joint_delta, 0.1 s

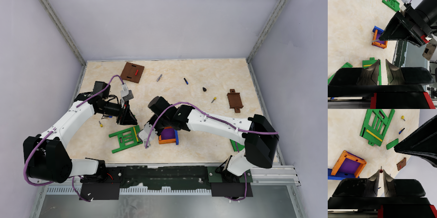R joints 60 91 66 -26 -8 -83, 228 56 146, 18 61 -77, 52 60 60, 10. L joints -10 78 55 -49 58 39, 219 135 159, 1 -87 -49, -85 -27 46, 19. Camera -108 -19 862, 48 3 -88, 0 -100 -3

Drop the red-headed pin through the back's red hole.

R472567604302404429490 L515483420572575643501
